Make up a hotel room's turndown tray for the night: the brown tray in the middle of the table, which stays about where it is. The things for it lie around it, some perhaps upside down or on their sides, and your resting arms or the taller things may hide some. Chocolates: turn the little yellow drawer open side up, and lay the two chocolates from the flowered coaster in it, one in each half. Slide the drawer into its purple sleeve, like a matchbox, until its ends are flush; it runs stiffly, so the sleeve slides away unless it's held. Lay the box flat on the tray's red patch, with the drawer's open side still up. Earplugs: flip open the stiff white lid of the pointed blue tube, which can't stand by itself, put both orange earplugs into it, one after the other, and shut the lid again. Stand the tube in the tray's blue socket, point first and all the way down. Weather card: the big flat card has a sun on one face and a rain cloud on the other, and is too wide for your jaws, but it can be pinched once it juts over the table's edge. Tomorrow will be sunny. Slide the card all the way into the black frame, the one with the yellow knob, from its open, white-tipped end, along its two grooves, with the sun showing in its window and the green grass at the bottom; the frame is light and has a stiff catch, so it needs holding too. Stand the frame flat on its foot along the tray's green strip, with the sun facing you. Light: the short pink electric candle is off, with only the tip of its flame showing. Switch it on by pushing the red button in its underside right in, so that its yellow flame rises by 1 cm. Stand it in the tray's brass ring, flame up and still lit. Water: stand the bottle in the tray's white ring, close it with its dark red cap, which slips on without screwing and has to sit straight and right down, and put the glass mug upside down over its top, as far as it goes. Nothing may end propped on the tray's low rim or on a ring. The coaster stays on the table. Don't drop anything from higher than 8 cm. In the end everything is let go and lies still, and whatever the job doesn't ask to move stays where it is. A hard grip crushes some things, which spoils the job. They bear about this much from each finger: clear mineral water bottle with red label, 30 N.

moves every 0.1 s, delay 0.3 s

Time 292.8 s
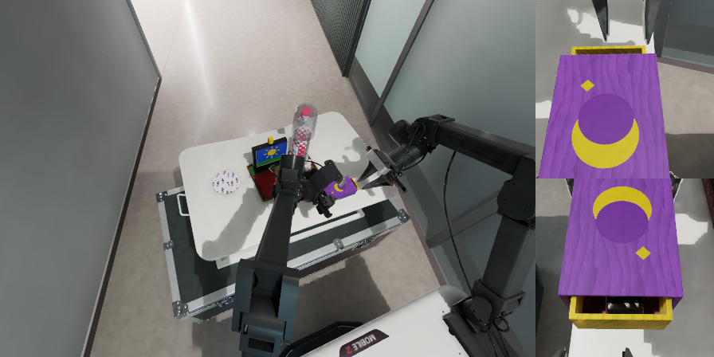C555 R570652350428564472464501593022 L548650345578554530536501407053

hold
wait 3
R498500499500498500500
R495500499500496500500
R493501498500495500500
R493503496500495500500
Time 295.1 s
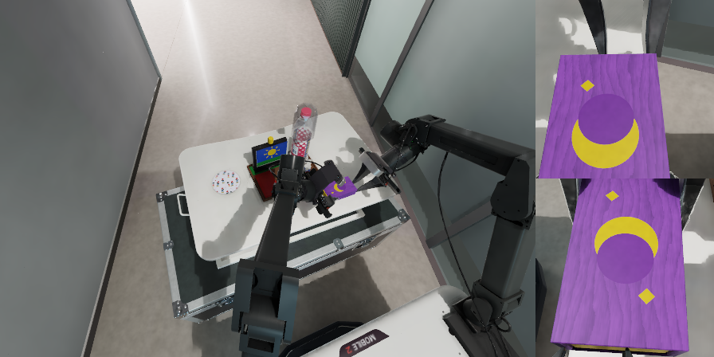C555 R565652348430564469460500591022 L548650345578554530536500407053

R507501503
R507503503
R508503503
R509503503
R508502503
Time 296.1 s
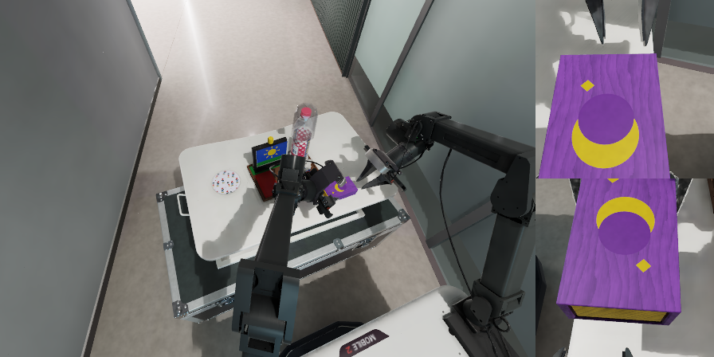C555 R569651350429564469459500591022 L548650345579554530535501406053

R502502500
hold
hold
hold
hold
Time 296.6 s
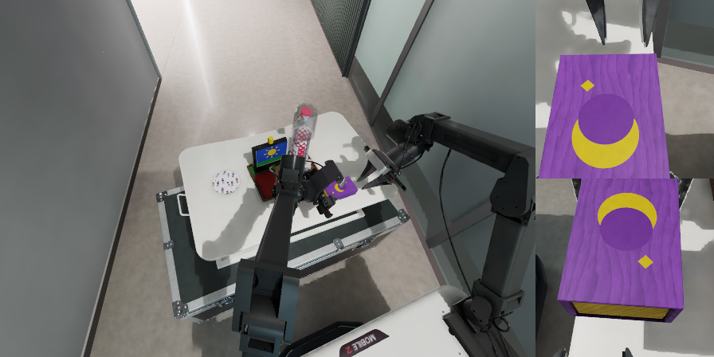C555 R570652350430563468459500591022 L548650345579554530535501406053

R502497495500505502539 L492493503500493500490
R503492491500510505539 L485486506500487500490
R501483490501515508525 L480479510500481500490
R500479490502518511506 L478478512500478500490
R498480492501519511500 L477481512500477500490
R495480496501519511500 L477483512500477500490
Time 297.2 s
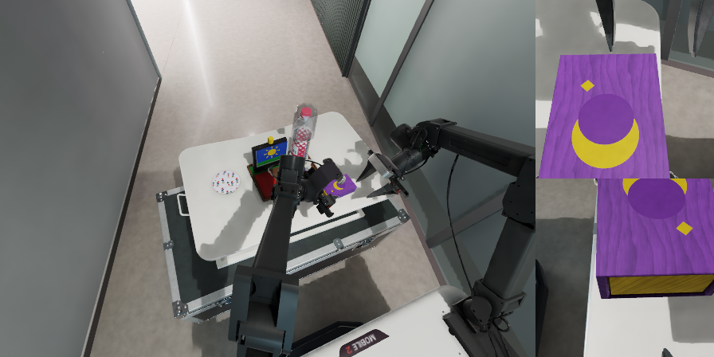C555 R571652346427562473466500594057 L546646345576554537543500410053

R492479501501519511500 L478488512500477500490
R489478503501518511500 L479491512500476500490
R487478505501518512500 L478495512500476500490
R487478507501518511500 L478497512501477500490
R485478512501519510500 L477501512501477500490
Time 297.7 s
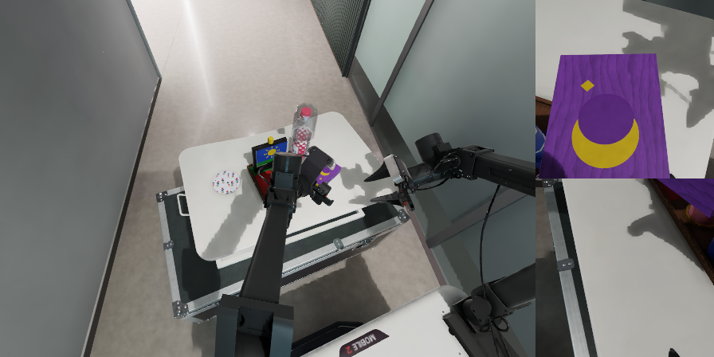C555 R571645342415552498496497600060 L535637349559554560572500430053

R484478515502520510500 L476504511501476500490
R481478519502520510500 L476507511501476500490
R479477522502521510500 L476507511501476500490
R480477522502519510500 L476509511501476500490
R483478521502517510500 L476513511501476500490
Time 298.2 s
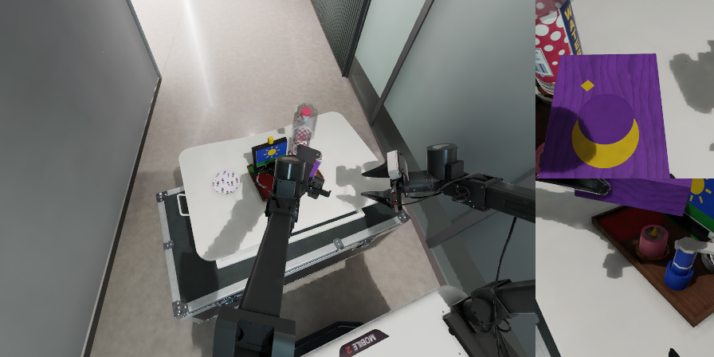C555 R565638344412540523525498597060 L525638353535555576591500458053

R490484515502511507500 L475520511501476500490
R496490508502505504500 L475526510500476500490
R499493504502502502500 L474529509501475501490
R499494503503501502500 L475531509501475501490
R499494503503501502500 L483521506501484501490
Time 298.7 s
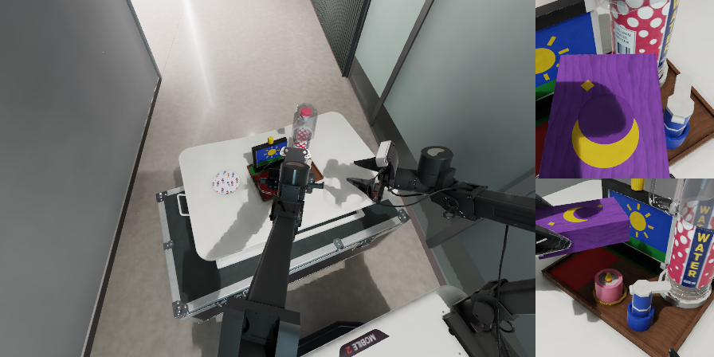C555 R557633351416532543546501589060 L516643357507554584600500491053

R499493503502501502500 L485519505501486500490
R499495502 L485516506502486500490
R500496501 L484521505501485501490
R500497501 L487517503501488502490
R500497501 L489511504502490501490
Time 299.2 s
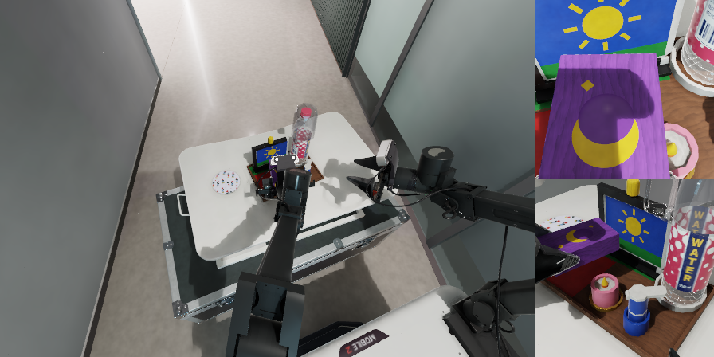C555 R557632352416530545547501588060 L508654360486555582598499517053

R500498501 L490509504502491501490
L491509503502491501490
L491509502501492502490
L491508502501492502490
L492507501501493502490
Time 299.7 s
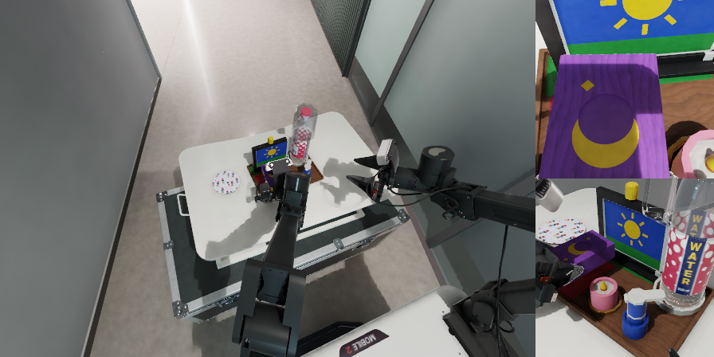C555 R557632352416530545547501588060 L504660361475555580595499530053

L492509500501493502490
L493507500501494502490
L494504501501495502490
L496501501501496502490
L496502500501497502490
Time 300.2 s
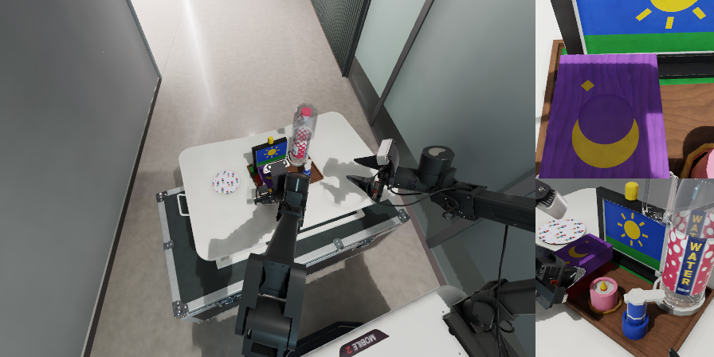C555 R557631352416530545547501588060 L502664362470555578593499536053

L496503498500497502490
L496503499500497502490
L497503499
L498502499
hold
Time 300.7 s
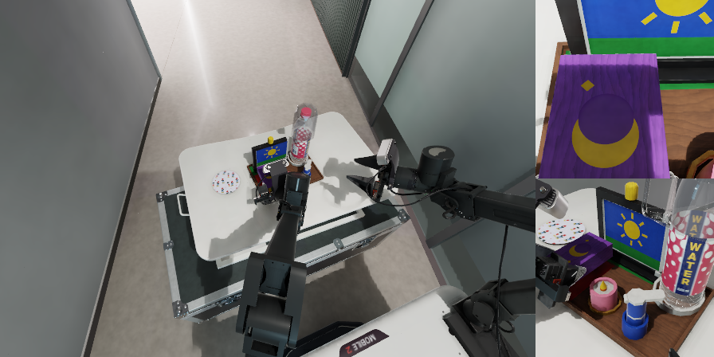C555 R557631352416530545547501588060 L502663362468554578592499538053

hold
hold
hold
L500505500
L500508500
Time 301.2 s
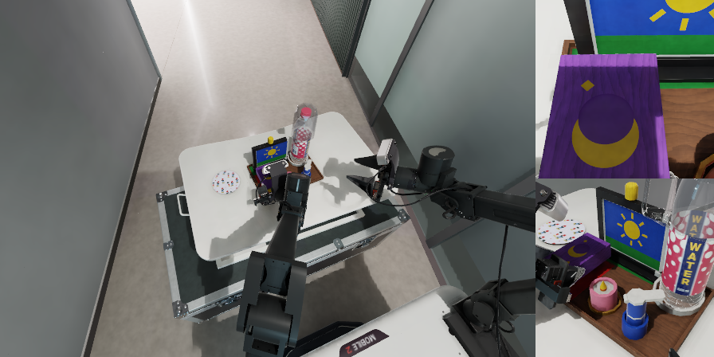C555 R557631352416530545547501588060 L501664362466554577592501540053

L500510500
L500510499
L500507500
L500506500
L500507500
L500507500
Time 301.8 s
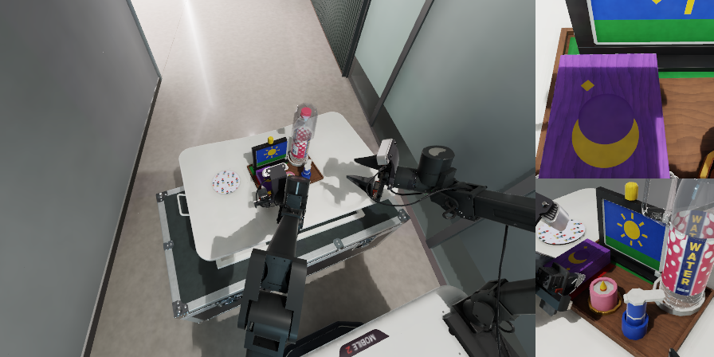C555 R557631352416530545547501588060 L501667362466554577592501540053

L500505500
hold
hold
hold
L500501500500500500514
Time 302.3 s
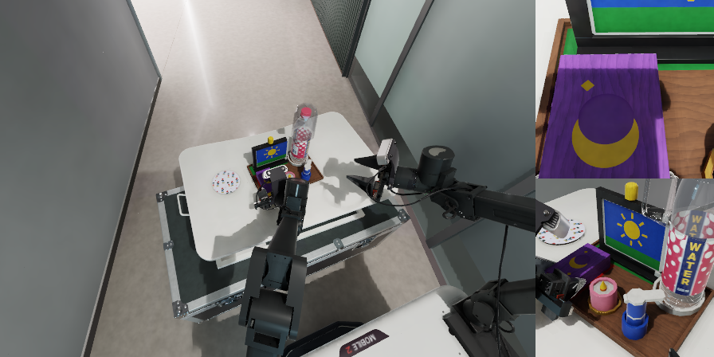C555 R557631352416530545547501588060 L501669362466554577592500540053

L500501500500500500508
L500501500500500500506
hold
hold
hold
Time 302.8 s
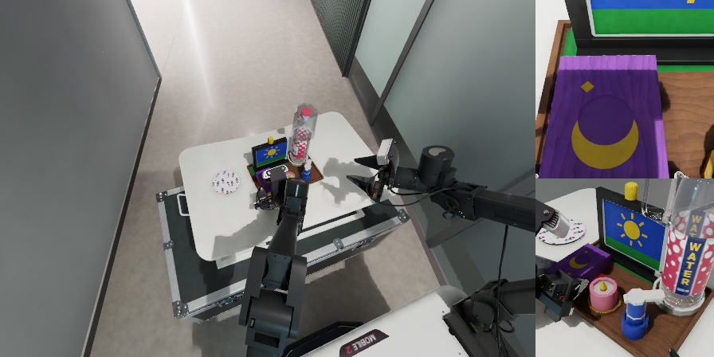C555 R557631352416530545547501588060 L501669362466553578592500540061

L504492490
L509484481
L509470472
L507462467
L494465462
L486470459
L485475464
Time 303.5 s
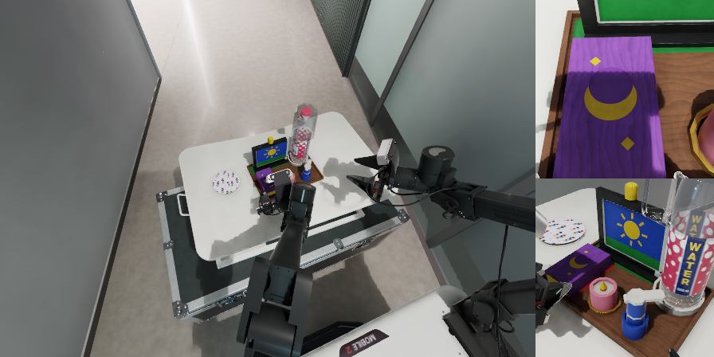C555 R557631352416530545547501588060 L504664354466554577592501539061

L489478470
L494488483
L497495493
L499499498
L499499499
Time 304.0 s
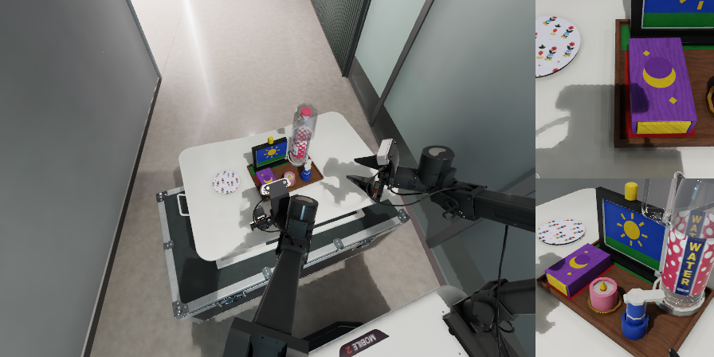C555 R557631352416530545547501588060 L500651337467553578592500540061

L499498499
L499498499
L499498499
hold
hold
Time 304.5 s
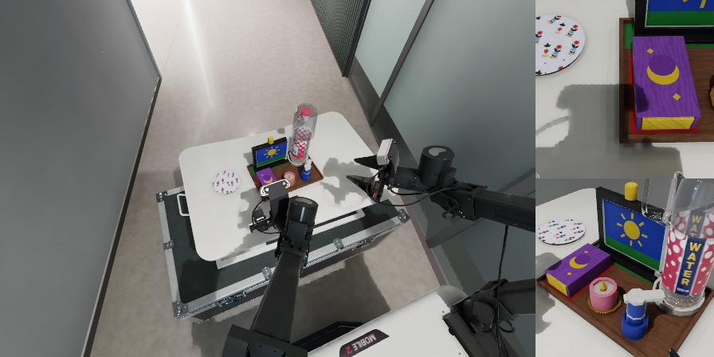C555 R557631352416530545547501588060 L500651336466553578592500540061

hold
hold
hold
hold
hold
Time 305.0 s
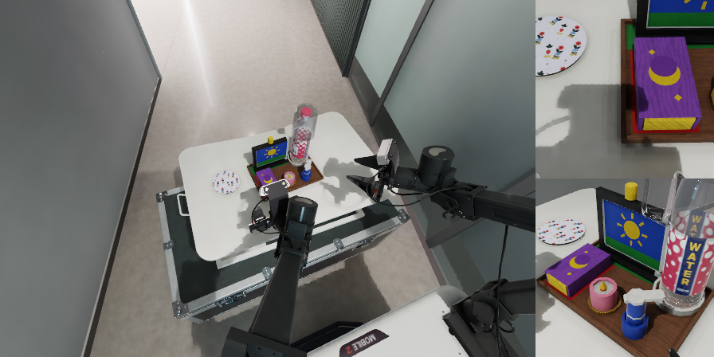C555 R557631352416530545547501588060 L500650336466553578592500540061

hold
hold
hold
hold
hold
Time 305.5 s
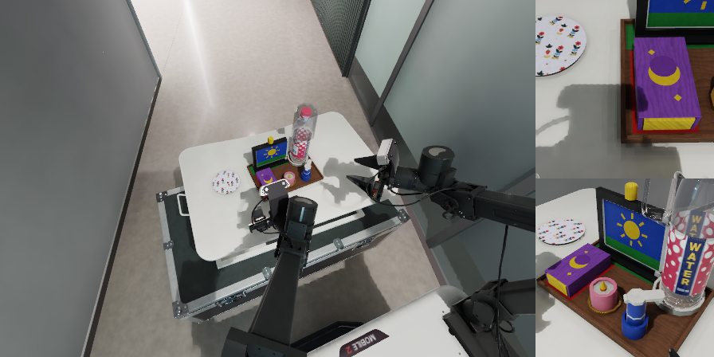C555 R557631352416530545547501588060 L500650336466553578592500540061

hold
hold
hold
hold
hold
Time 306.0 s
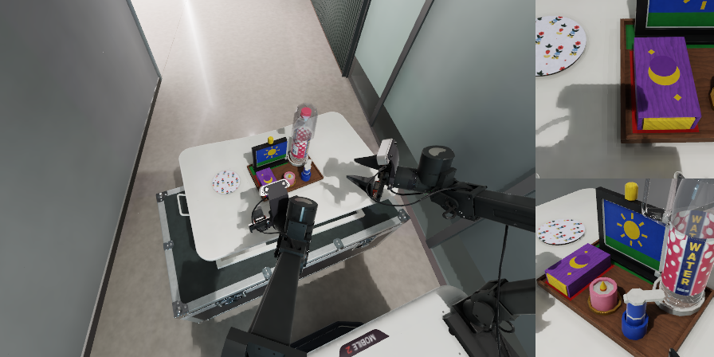C555 R557631352416530545547501588060 L500650336467553578592500540061

done
